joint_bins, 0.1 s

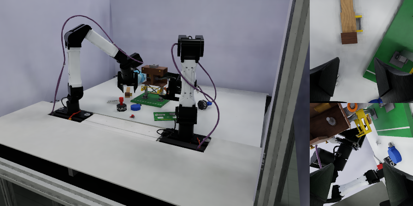R joints 19 81 22 36 -35 92, 272 -75 123, 52 79 -33, -41 -11 -90, 90. L joints -35 93 56 -29 -34 -55, 320 169 57, 59 27 -76, 44 -90 3, 63. Camera -878 -591 513, 84 41 -36, 44 -90 0

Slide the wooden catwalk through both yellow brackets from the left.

128 127 128 129 128 128 240 128 128 128 128 128 128 171
